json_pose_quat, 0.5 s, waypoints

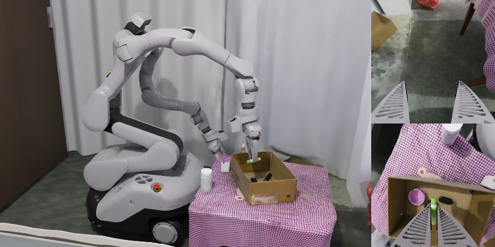R 614 -281 150, 15 -2 -99, -50 86 -9, 13. L 433 230 -143, 50 1 -86, -2 -100 -2, 119. Base. Camera 679 -1847 878, -22 91 -34, 97 23 0
{"right": {"position": [0.614, -0.281, 0.150], "rotation": [0.070, -0.259, 0.963, -0.028], "gripper": 0.013}, "left": {"position": [0.433, 0.230, -0.143], "rotation": [0.007, -0.965, 0.011, -0.260], "gripper": 0.119}, "base": [0.000, 0.000, 0.000]}

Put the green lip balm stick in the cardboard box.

{"right": {"position": [0.609, -0.310, 0.039], "rotation": [0.062, -0.257, 0.964, -0.025], "gripper": 0.006}}
